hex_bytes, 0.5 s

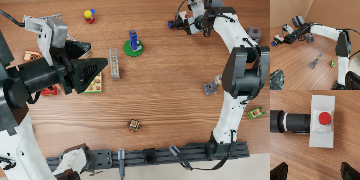R 243 815 564, -21 87 44, 93 3 37, 63. L -92 400 207, 82 28 50, 58 -42 -70, 63. Camera 883, -1 95 31, 100 1 0

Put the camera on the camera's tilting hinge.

7FE7FC85680D7FF7FF57C7FF7FF801800800800546
